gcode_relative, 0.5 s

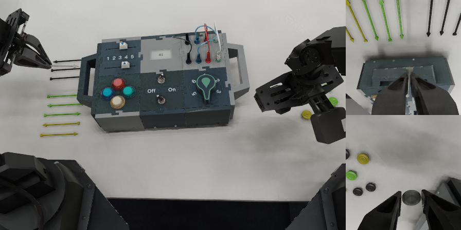R 201 -160 119, 10 5 -99, -39 92 1, 23. L 309 360 127, -3 -45 -89, 100 -4 -1, 2. Camera -105 6 706, 44 9 -90, 3 -100 -8

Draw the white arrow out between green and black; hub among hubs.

T1 G91 G1 X39.5 Y-36.0 Z-50.2 A-0.3 B0.7 C-12.5 S19.6
T2 G91 G1 X12.0 Y20.6 Z-57.0 A1.0 B0.1 C3.0 S0.0
